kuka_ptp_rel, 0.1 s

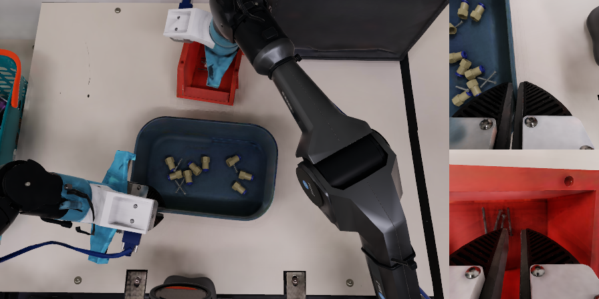R joints 28 141 -131 0 66 -50, 501 -3 34, 29 16 -94, 95 -19 26, 11. L joints -21 77 -38 -39 51 109, 183 94 66, 0 -53 -85, -97 22 -13, 4. Camera 110 -25 691, 28 0 -96, 1 -100 0

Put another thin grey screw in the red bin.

R: PTP_REL {A1 -0.01, A2 -0.21, A3 -0.03, A4 0.01, A5 0.16, A6 -0.01}
R: GRIP(10.9)
L: GRIP(0.0)
